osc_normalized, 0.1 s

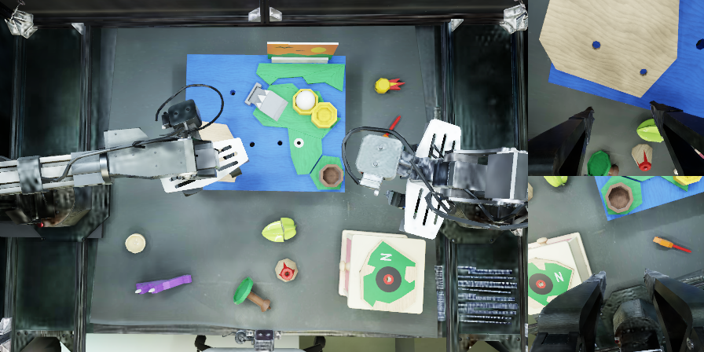R 29 -208 290, 3 20 -98, 96 -27 -2, 33. L 45 97 152, -2 -2 -100, 38 -93 1, 49. Camera 6 -14 861, 5 2 -100, 0 -100 -2

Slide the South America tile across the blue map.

[0.000, 0.000, 0.000, 0.000, 0.000, 0.000, -0.14, 0.004, -0.026, -0.001, 0.000, 0.001, 0.110, -0.54]
